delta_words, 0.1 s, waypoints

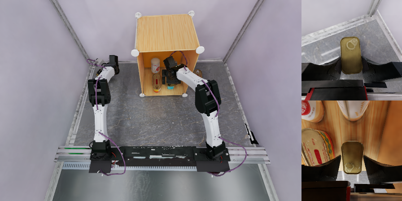R 118 806 594, 0 87 49, 100 0 0, 75. L -400 829 692, -79 51 33, 38 -1 92, 54. Camera 857, -3 87 49, 100 3 0

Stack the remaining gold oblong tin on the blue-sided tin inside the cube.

R up 12 near 11 tipaway 0 open 1 L left 1 up 28 away 2 cw 1 close 41
